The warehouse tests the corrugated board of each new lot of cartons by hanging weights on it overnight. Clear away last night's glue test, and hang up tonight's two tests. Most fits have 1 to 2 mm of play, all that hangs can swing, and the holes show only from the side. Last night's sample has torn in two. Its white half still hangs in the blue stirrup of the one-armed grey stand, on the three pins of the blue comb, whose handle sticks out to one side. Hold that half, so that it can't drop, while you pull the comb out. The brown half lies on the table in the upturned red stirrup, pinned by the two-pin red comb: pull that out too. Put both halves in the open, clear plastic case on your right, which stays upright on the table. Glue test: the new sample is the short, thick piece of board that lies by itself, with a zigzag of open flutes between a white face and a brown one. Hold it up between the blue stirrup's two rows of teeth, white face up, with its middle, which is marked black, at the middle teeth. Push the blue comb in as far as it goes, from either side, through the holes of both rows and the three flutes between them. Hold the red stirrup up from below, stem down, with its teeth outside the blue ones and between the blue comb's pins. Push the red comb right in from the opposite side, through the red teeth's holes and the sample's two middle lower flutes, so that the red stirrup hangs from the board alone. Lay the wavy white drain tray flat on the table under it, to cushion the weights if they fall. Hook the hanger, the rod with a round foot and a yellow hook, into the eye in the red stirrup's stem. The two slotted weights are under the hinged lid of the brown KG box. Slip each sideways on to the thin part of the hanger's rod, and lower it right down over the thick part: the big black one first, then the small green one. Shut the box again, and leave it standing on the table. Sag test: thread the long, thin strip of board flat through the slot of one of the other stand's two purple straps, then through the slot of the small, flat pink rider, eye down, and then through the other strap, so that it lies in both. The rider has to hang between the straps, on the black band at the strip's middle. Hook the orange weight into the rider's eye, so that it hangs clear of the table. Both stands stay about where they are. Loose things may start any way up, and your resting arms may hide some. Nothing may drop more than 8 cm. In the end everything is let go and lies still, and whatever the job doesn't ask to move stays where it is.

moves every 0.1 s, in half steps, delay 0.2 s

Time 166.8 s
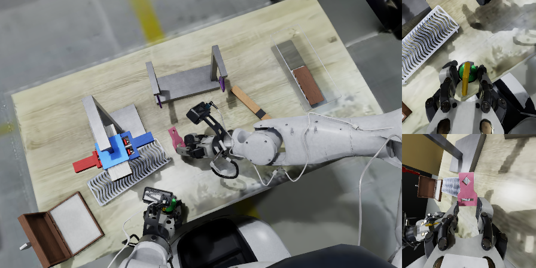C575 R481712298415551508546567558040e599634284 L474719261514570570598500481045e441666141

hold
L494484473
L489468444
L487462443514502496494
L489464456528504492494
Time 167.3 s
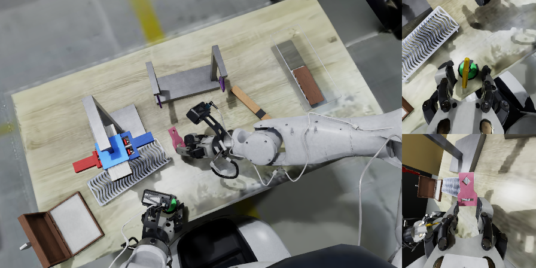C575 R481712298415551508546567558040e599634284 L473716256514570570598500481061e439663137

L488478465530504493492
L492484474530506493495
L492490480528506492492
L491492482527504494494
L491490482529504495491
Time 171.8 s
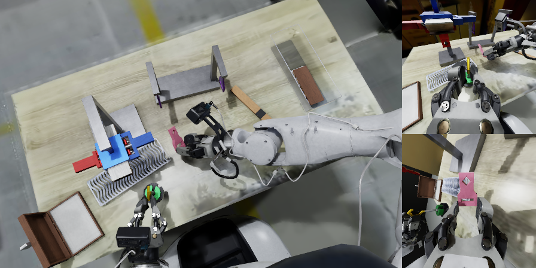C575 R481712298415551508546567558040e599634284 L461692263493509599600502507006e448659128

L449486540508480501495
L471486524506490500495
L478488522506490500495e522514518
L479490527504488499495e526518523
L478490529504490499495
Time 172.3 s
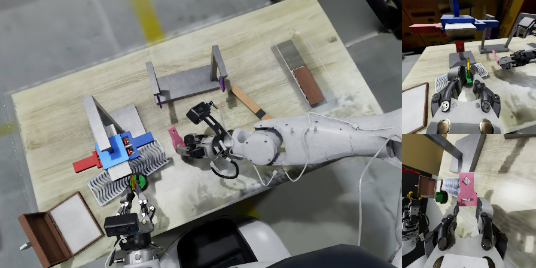C575 R481712298415551508546567558040e599634284 L452692270480507598598501520006e453664133

L482488523506492500495
L484488518506492500495
L486488517506494500495
L487488515504494501495
L487488515504494501495
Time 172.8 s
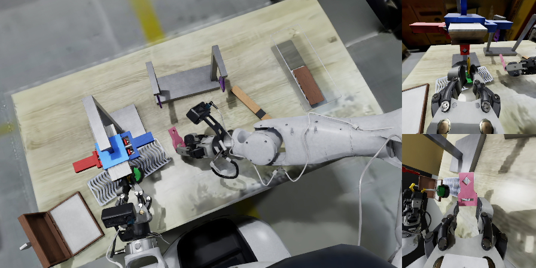C575 R481712298415551508546567558040e599634284 L449693275474506596596500527006e457667138

L487488515506494502495
L490486511506496502495
L493486508
L496486505
L497486503
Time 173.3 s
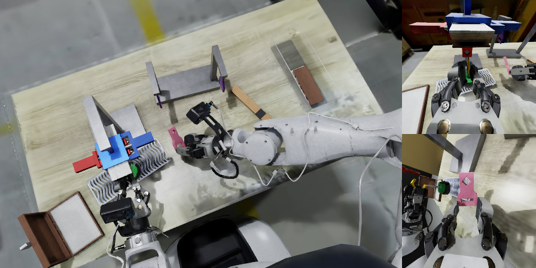C575 R481712298415551508546567558040e599634284 L447693277470506595595500530006e458668140

L497484503
L497486503
L497488503
L497488503
L497490503
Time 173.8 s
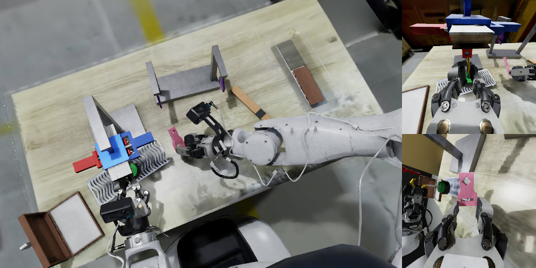C575 R481712298415551508546567558040e599634284 L447692277470505595595500530006e458668140

L497490503
L497490501
L497490501
L497490501
L497490501
L497490501
L497492501
L497496501
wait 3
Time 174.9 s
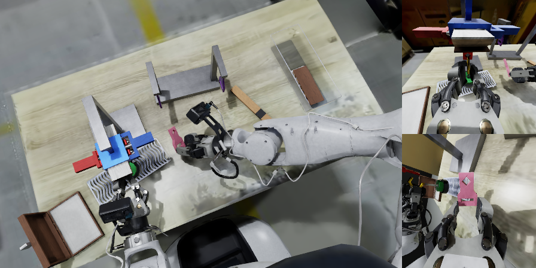C575 R481712298415551508546567558040e599634284 L447691277470504595595500530006e458668141

L496498507
L491498514
L491502516
L496506513
L496508513
L496508513
L495508515
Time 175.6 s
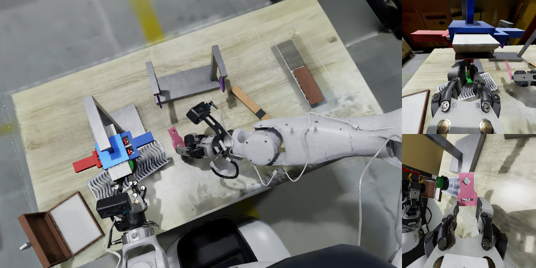C575 R481712298415551508546567558040e599634284 L445691280470503595595500530006e458670143

L497508516
L497506509497500497495
L498506506489500494495
L498502508481500494495
L500500506487500496495
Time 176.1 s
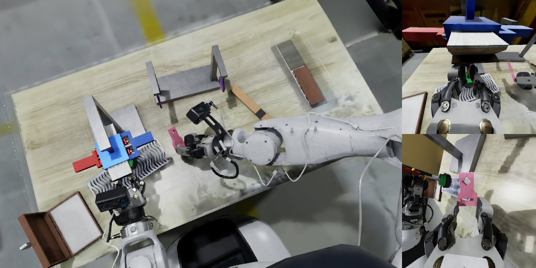C575 R481712298415551508546567558040e599634284 L444693283470508595595500531006e457671146

L501500504
L502504501
L502504501
L502504501
L503504499
L503504499
L502504501
L502504501
L503504499
L503504499
L503504499
L503504499
L503504499
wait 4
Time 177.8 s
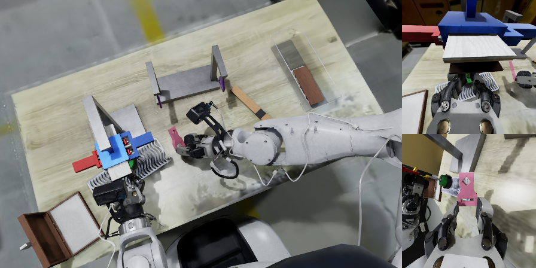C575 R481712298415551508546567558040e600633284 L444693284470514594595500531006e457671146

R509498499499496496490 L504502501
R518496495499490489490 L508502502
R523492495500488487490 L506502502500500500523
R521490494501488490490 L502502501500500500523
R519492494499488489490 L501504498497500501517
R518494495500488487490 L501506498
R515492499499490489490 L508502469
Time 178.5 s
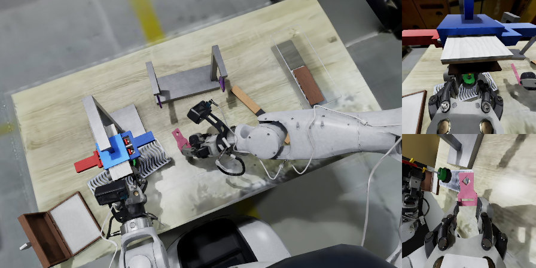C575 R486711296420560500547563562040e601630285 L445693284470513594595500530027e457670145

R513492498499490489490 L517500440
R509496497501494492490 L517504449
R509494499501492492490 L521506450494506504500
R512496496499488489490 L526504441494510513500
R508494501499488489490 L533512452489516522500
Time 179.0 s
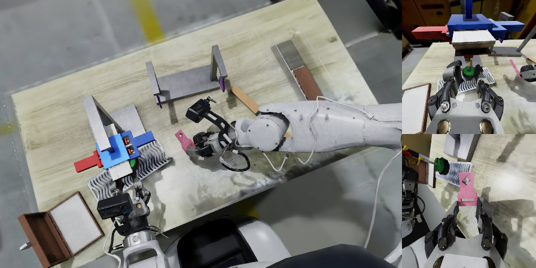C575 R489710295426567493547559566040e602626286 L448691275471512595596502529027e456667138

R508494501500490487490 L534516473485518527500
R509496499500490487490 L538516494486520529500
R509496499499488489490 L544516502487520527500
R510496501500488487490 L549516512488520530500
R511496504500488487490 L551518519488520530500
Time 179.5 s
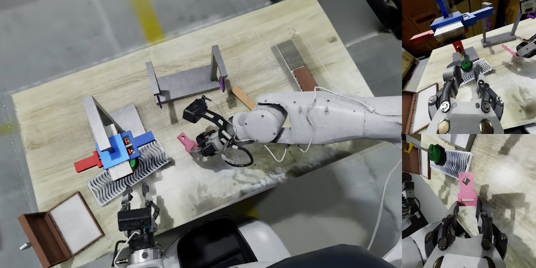C575 R492709295435574485546555570040e600623287 L457693269483516597596526513027e451663133

R512496502499488489490 L552522528486518529500
R515500501500488487490 L553520532488518530500
R516500501500488487490 L552518534488518530500
R516500503499488489490e492500504 L548520533488516530500
R520500504499488489490e495500503 L542518526490514530500
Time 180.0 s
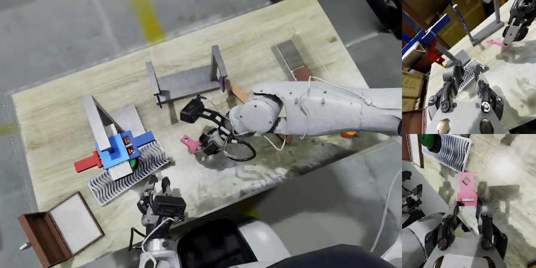C575 R496709295445581478544550574040e597620289 L471696276494522597585553493027e448667141

R518500502499490489490 L537518523489514532500
R520500502500488487490 L532518517489514532500
R522502503500488487490 L527514513489514532500
R523502506500488487490 L527516509491514533500
R525502506500488487490 L528514509493514534500
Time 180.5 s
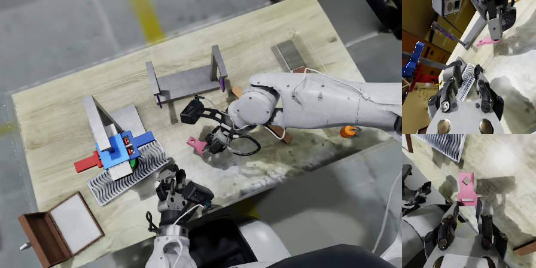C575 R501709295457586472541546578040e595619290 L480699281500530595564573477027e447671150

R525502506499488489490 L532518511491514533500
R525502506499488489490 L533516515491514533500
R525502506500490487490 L536516520493514534500
R523502506500490487490 L539516523493512534500
R522502505500488487490 L538518525494512532500
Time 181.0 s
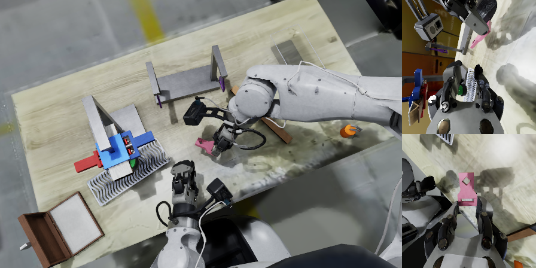C575 R508709296470589467538543582040e592617291 L489702285503536593535587466027e447673158

R518500504499490489490 L534516524496510526500
R514500502498492493490 L525514521495508522500
R511500504500494494490 L520512517496506518500
R509500503500496494490 L515510513498504514500
R506500502e498506499 L511512510496502511500
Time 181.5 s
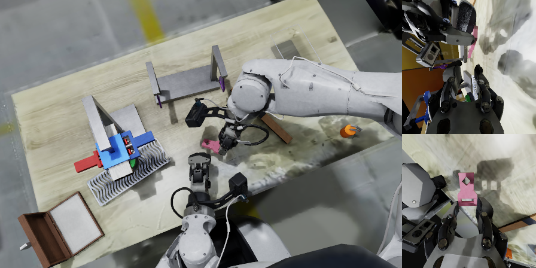C575 R513710297480591464535541585040e590616292 L497705290503540592513591460027e449675168

R506500502499498497490e500508500 L510510509497502509500e493500529
R504500499499498497490 L508508509499502510500e490500530
R506500502501496496490 L508508509499502510500
R506500500 L506510506497502509500
R504500501 L504506506498502508500
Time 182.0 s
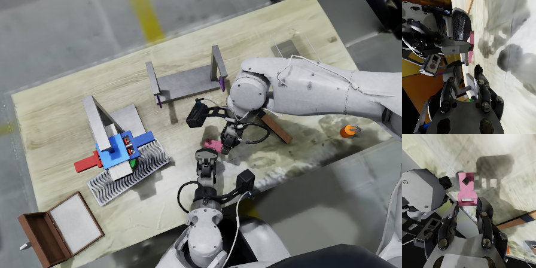C575 R514710297483592464534540585040e589616292 L501707293503542591504591458027e449675174

L499506504
L496504501e494498511
L496504499e493498508
L496504501
L494504500
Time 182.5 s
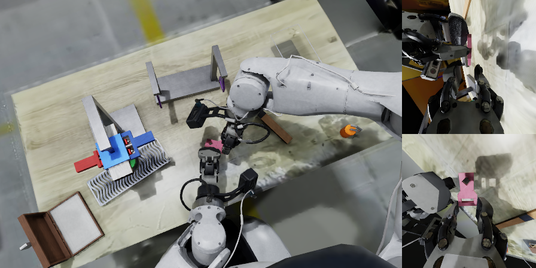C575 R515710297484592464533539586040e589616292 L502707294503542591501591458027e449675176

L494506498
L494506498
L494506498
L494506498
L494506498
L496504499
L496504499
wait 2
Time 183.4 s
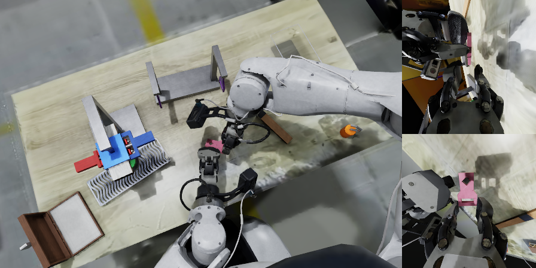C575 R515710297484592464533539586040e589616292 L501707294502543590501590457027e449675177

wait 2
L501508515502498501500
L501516528
L503512528501500503500
L500508525
L499504523
L498504520e495496522
L500502513e494496519
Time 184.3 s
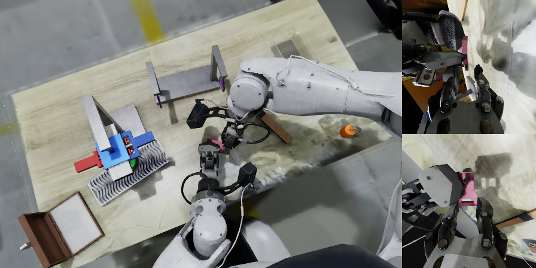C575 R515710297484592464533539586040e589616292 L502711299501542591500591458027e451675181

L503500511
L502502513
L503502516
L501502515
L501500511502500501472
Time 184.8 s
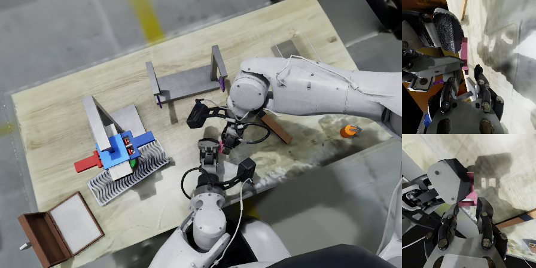C575 R515710297484592464533539586040e589616292 L502712302501542591500591458027e450675184

L501498504502500501472
L501496503502500501485
L500502500500500500493
L500502500500500500493
L500502500500500500493
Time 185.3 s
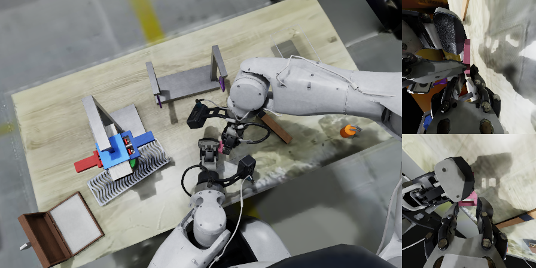C575 R515710297484592464533539586040e589616292 L502712303501541591500591459008e451675185

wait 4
R500500500498500499524
R500498500498500499524
R500500500500500500521
R499500497500498500505 L502496501
R503470509 L502496501
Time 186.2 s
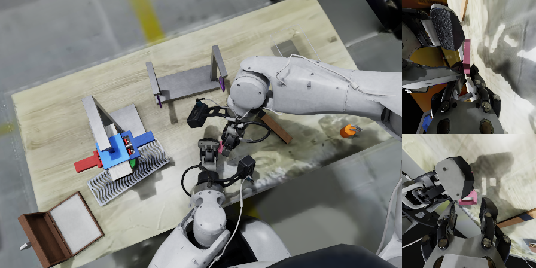C575 R515710297484592464533540586062e590615292 L502713303501541591500591459008e451675185

R510442522
R515430532509506503500
R520434528517512506500
R532452523522516509500
R538468525525520513500
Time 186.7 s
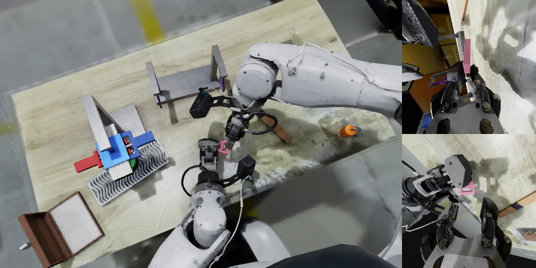C575 R518697302482593469536535586062e596612289 L502713303501541591500591459008e451675185

R549492531524522510500
R553510536523522507500
R537512521513514504500
R527520526509512503494
R527530545516514503494
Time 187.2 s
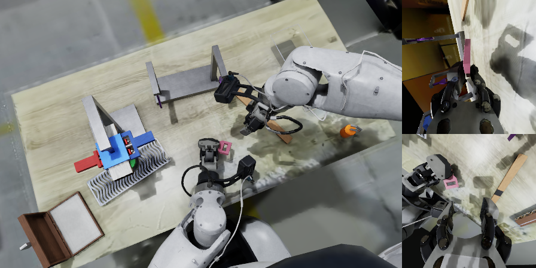C575 R529695311472596492549521585062e612609281 L502712303501541591500591459008e451675185

R537538548515518501500
R536540545513518500500
R535540547515518501500
R534538543513518500500e512522489
R522526524507510498500
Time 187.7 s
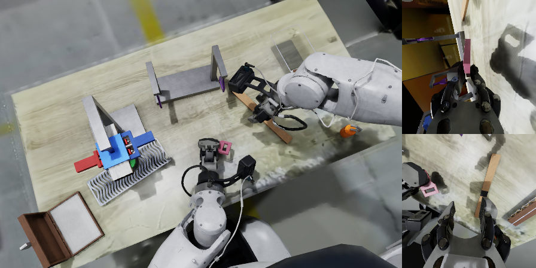C575 R536702323470595511560510579057e616612279 L502712303501541591500591459008e451675185

R508526520505508497495
R501526521507510498495
R500526519505508497500
R502524513503506497500
R502520513503506497500
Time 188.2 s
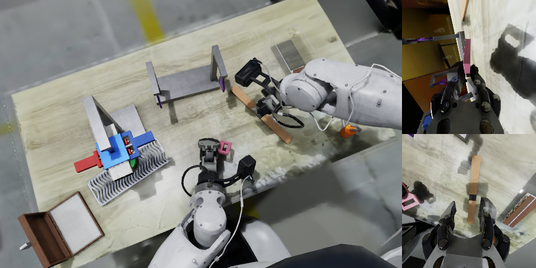C575 R539708330472594519568505574053e616615279 L502712303501541591500591459008e451675185

R501518509
R499516508503504499500
R499516508
R500516506503504499500
R502514507
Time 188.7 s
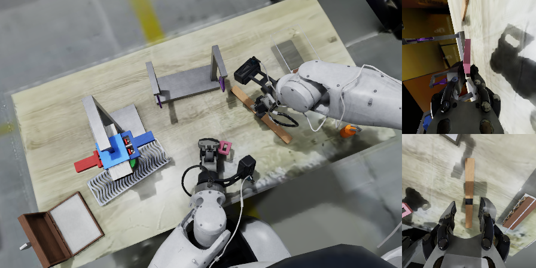C575 R539711333475594523571502571053e614616280 L502712303501541591500591459008e451675185

R500510500
R500506500
R499504497
hold
R499504497
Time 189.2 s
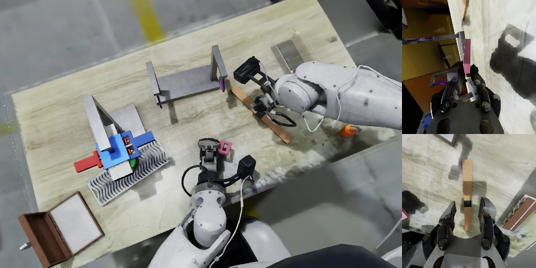C575 R539713334476594524572501570053e613619280 L502712303501541591500591459008e451675185

R499504497
R499504497
R501504498
R501504498
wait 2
Re508526490
Re515554480
R501502496e516566471
R502504494e512568470
R502504494e506570468
R500504494e500570468
R496504492e494570468
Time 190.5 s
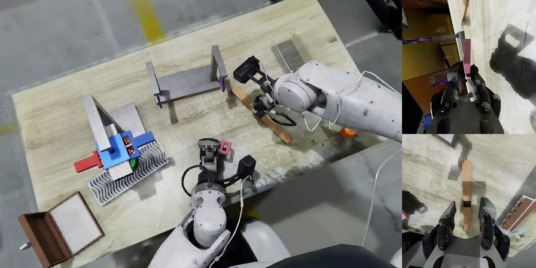C575 R540713335476594525571499570053e615631274 L502712303501541591500591459008e451675185

R498504493e490568467
R497504495e483566467
R497504495e479564468
R497502495e475562467
R497502497e469560467
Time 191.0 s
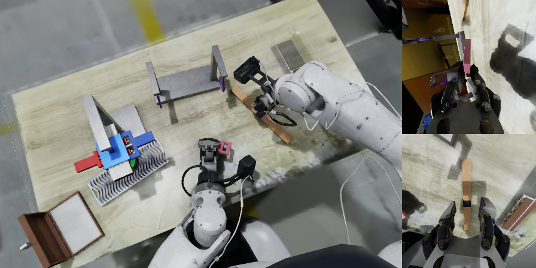C575 R539713335476594525571500570053e612648266 L502712303501541591500591459008e451675185

R497502497e464558467
R497500497e460554468
Re457552469
Re462540475
hold
